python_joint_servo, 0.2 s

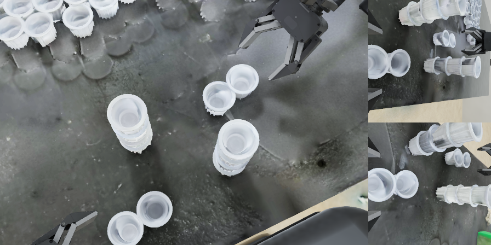R joints -24 -53 29 -88 -16 0 87, 406 -236 88, -16 75 -64, 98 21 0, 71. L joints 29 82 -17 -137 36 4 -20, 240 113 90, 19 -85 -49, -98 -22 0, 73. Camera 162 21 753, 28 -13 -95, -42 -91 0
right.servo_j([-0.423, -0.918, 0.509, -1.529, -0.286, 0.001, 1.510])
right.gripper.move(0.071)
left.servo_j([0.501, 1.434, -0.290, -2.393, 0.637, 0.063, -0.344])
left.gripper.move(0.073)

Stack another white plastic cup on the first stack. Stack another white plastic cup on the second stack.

right.servo_j([-0.438, -0.921, 0.527, -1.519, -0.292, -0.007, 1.507])
right.gripper.move(0.070)
left.servo_j([0.512, 1.447, -0.291, -2.389, 0.637, 0.051, -0.336])
left.gripper.move(0.072)
